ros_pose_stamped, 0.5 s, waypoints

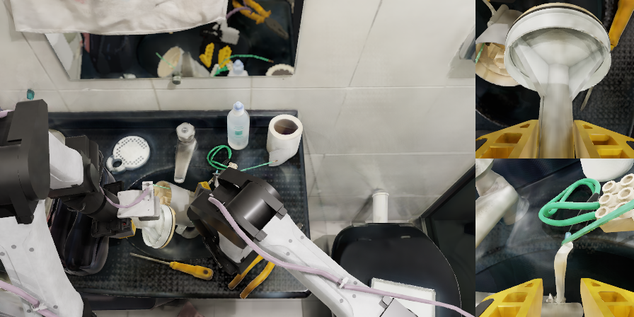R 389 55 8, 89 13 -44, -4 -93 -36, 27. L 269 217 120, 4 -31 -95, -100 -9 -1, 23. Camera -47 -2 1027, 45 0 -89, -1 -100 0
right_pose: {position: {x: 0.3890, y: 0.0552, z: 0.0076}, orientation: {x: -0.841, y: 0.113, z: -0.508, w: 0.147}}
right_gripper: {position: 0.0269}
left_pose: {position: {x: 0.2690, y: 0.2173, z: 0.1201}, orientation: {x: 0.729, y: -0.666, z: 0.120, w: 0.103}}
left_gripper: {position: 0.0231}

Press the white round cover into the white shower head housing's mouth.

right_pose: {position: {x: 0.4136, y: 0.0634, z: -0.0095}, orientation: {x: -0.847, y: 0.093, z: -0.501, w: 0.151}}
right_gripper: {position: 0.0265}
left_pose: {position: {x: 0.2690, y: 0.2175, z: 0.1200}, orientation: {x: 0.729, y: -0.666, z: 0.120, w: 0.102}}
left_gripper: {position: 0.0000}
